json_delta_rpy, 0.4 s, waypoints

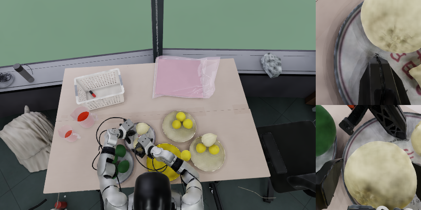R 310 98 34, 46 70 -55, 77 -62 -15, 81. L 382 125 16, 32 -57 -75, -76 -63 15, 0. Camera 22 -19 1097, 44 1 -90, 0 -100 -1

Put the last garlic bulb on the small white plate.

{"right": {"position": {"x": -13.6, "y": -132.8, "z": 68.1}, "rotation": {"roll": -4.7, "pitch": 0.1, "yaw": -12.9}, "grip": 0.98}, "left": {"position": {"x": -8.6, "y": 4.8, "z": -13.7}, "rotation": {"roll": 1.1, "pitch": 2.3, "yaw": 1.0}}}
